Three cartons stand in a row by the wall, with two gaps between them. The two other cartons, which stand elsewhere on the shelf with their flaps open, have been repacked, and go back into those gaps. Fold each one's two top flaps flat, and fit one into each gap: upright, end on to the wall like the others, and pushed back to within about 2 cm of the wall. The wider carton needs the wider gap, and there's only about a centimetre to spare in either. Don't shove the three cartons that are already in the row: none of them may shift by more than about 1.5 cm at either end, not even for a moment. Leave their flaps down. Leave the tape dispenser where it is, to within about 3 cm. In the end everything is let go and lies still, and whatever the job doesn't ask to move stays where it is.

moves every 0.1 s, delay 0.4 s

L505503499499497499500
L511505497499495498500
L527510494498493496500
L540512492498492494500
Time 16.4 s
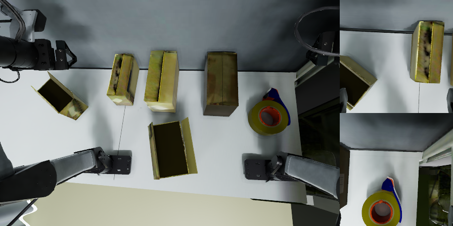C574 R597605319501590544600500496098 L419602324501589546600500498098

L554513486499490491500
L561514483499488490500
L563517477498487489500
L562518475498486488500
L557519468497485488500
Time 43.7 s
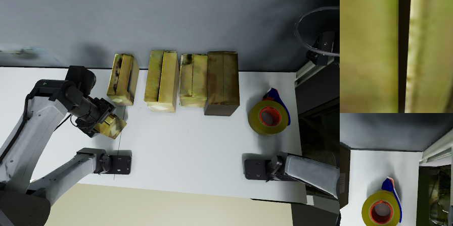C574 R597605319501590544600500496098 L435654290506600494558502581076

L525493490503539499490
L523493496504542498490
L521492503505542497490
L516493507505536498490
L512494508505532498490
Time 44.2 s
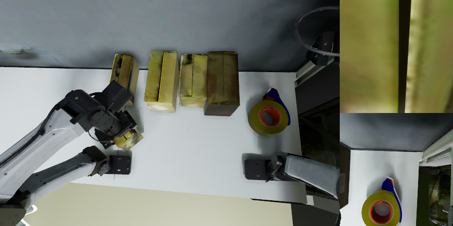C574 R597605319501590544600500496098 L453654278503600491581503559076

L509494511505527498490
L508494514505525498490
L507496521505522498490
L505498527504519498490
L502500525503513499490
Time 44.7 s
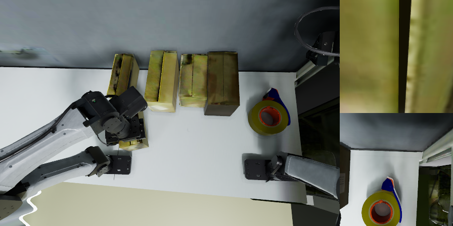C574 R597605319501590544600500496098 L459654277501599490599501516076

L501500520503508500490
L502497514504505500490
L502495511504503499490
L502494510504502499490
L502494510504502499490
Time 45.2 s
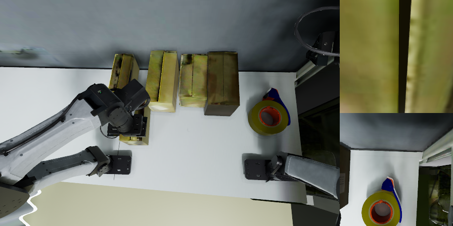C574 R597605319501590544600500496098 L460656281499599488600500496076

L503494509504501499490
L503494509504501499490
L502495508504501500490
L500497505
L499499502
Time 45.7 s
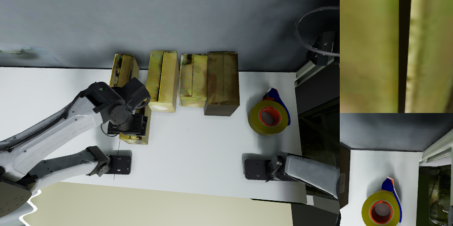C574 R597605319501590544600500496098 L460656282499599488600501493076

hold
hold
hold
hold
L502502504
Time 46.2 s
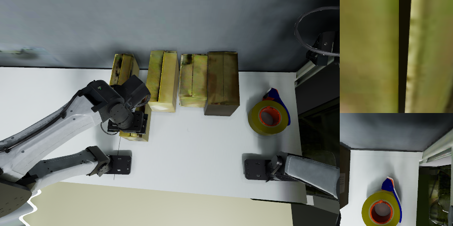C574 R597605319501590544600500496098 L460655284499600492600501492076

L503504509500501499490
L503508517
L504509523501502498490
L504510527
L504511529502502498490
L503511522501501499490
L501511514
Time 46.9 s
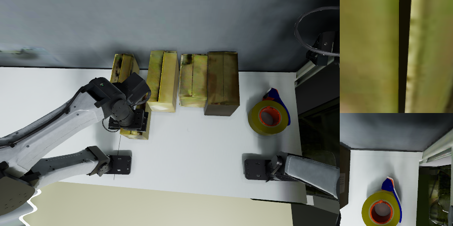C574 R597605319501590544600500496098 L460656287498600491600501492076

L501507507500501500521
L501504503500501499521
L500502501500500500518
hold
hold
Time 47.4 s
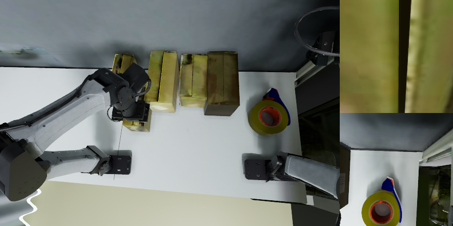C574 R597605319501590544600500496098 L460660295498600491600501492077

hold
L497494494498499501500
L494485488496499502500
L494472485496498502500
L495461483497497502500
L496464478498497501500
L495473471498496500500
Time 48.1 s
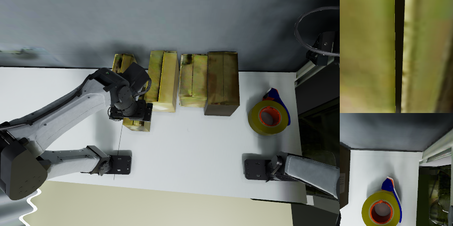C574 R597605319501590544600500496098 L460660296498600491600501491095

L491491457496497501460
L489502449495497502460
L492513457495498501460
L497517471497498500474
L500524486498498499483
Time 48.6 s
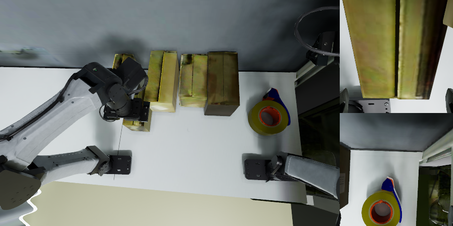C574 R597605319501590544600500496098 L461649292499600493600500493086

L501531493
L500527500498500499500
L500519506
L504507518501501499500
L506501526504502499500
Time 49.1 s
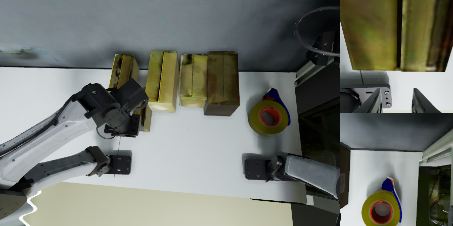C574 R597605319501590544600500496098 L459653281498600491600501492031

L507499537507502499500
L509498547510503498500
L508499551510502498500
L508500552510503498500
L508500551510502498500
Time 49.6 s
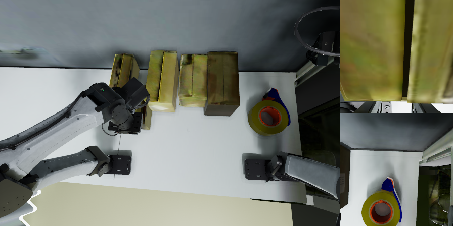C574 R597605319501590544600500496098 L459659285498600491600502492030

L508500551509502498500
L506499542508502499500
L505499534506502499500
L504499525504502499500
L504500520
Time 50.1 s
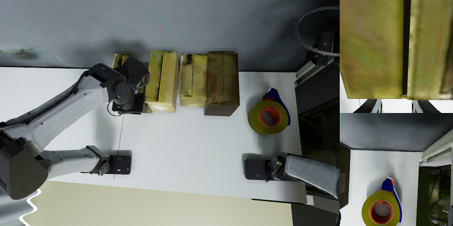C574 R597605319501590544600500496098 L461658304499600501600501493030

L504500518
L504500517
L502501504
L500503491500500500500
L499502489501500500500
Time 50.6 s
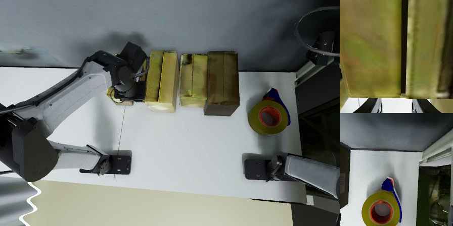C574 R597605319501590544600500496098 L462658315500600505600501492030

L498499491
L500497494
L500497496
L500499496
L500499496
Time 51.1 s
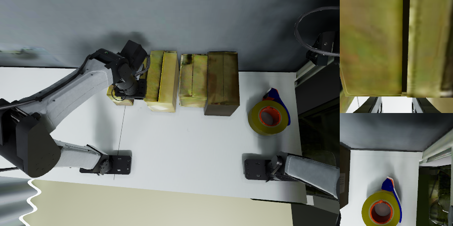C574 R597605319501590544600500496098 L462659317500600506600501492030

L500499496
L500499496
L500499496
L499500497
L499501498
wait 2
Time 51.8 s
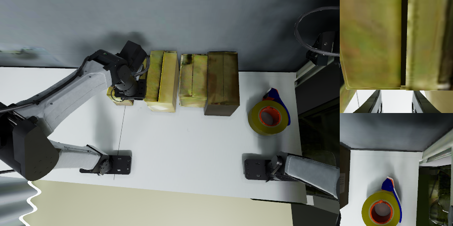C574 R597605319501590544600500496098 L462658316500600507600500492030

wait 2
L497496492499500501500
L494492485498500502500
L494477484502500501500
L495464487505499501500
L495450491509499501500
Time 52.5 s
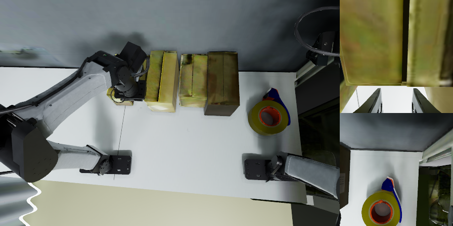C574 R597605319501590544600500496098 L462658316500600507600501493030

L496440495512500500500
L489438498513501500515
L480442498512501500515
L473456498509501501530
L470468499507501501522
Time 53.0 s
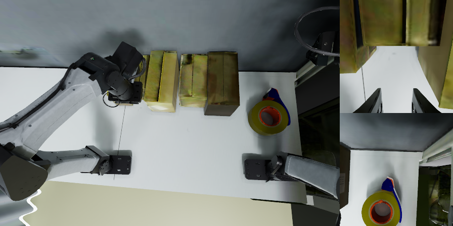C574 R597605319501590544600500496098 L461649311500599512600501492030

L476480500505500501520
L485487501504500500509
L494491503502501500505
L498494504
L500495504
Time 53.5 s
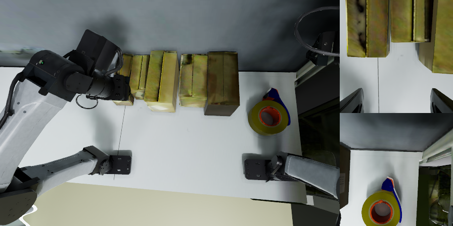C574 R597605319501590544600500496098 L454627310502595530600500493068

L501495505
L501495505
L501495505
L502496505
L501499503
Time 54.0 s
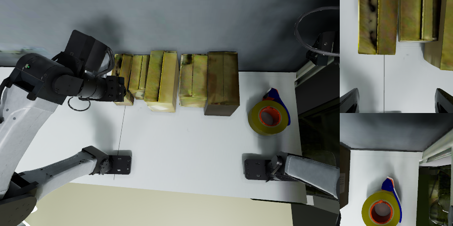C574 R597605319501590544600500496098 L451626309502595531600500494075

L501500502
hold
hold
hold
hold
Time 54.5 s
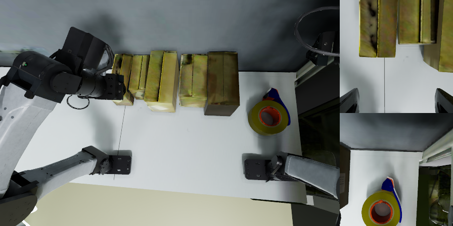C574 R597605319501590544600500496098 L451625310502595532600500493075

hold
hold
hold
hold
hold
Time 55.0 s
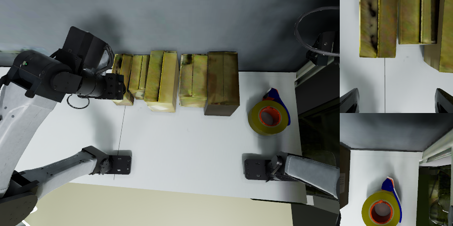C574 R597605319501590544600500496098 L451625310502595532600500493075

hold
hold
hold
hold
hold
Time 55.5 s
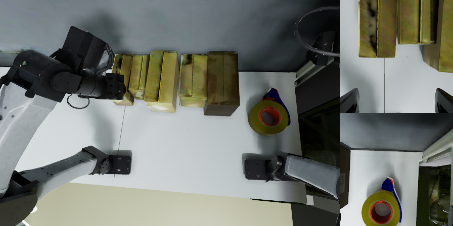C574 R597605319501590544600500496098 L451625310502595532600500493075

done
